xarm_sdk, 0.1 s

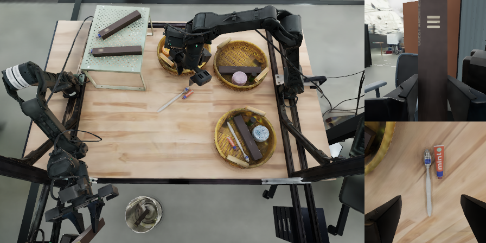R 16 -24 108, -17 19 -97, -79 -62 2, 62. L -516 234 215, -91 -40 15, -40 92 0, 27. Camera -438 -11 854, 34 0 -94, 0 -100 0
right.set_servo_cartesian([15.7, -24.2, 107.6, 178.7, 14.7, -52.3])
right.set_gripper_position(659)
left.set_servo_cartesian([-515.6, 234.2, 215.3, -1.6, -81.3, 25.3])
left.set_gripper_position(286)

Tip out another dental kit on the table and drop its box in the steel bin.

right.set_servo_cartesian([15.7, -24.8, 106.6, 178.6, 14.8, -52.6])
left.set_servo_cartesian([-515.6, 234.2, 215.4, -1.5, -81.3, 25.2])
left.set_gripper_position(236)
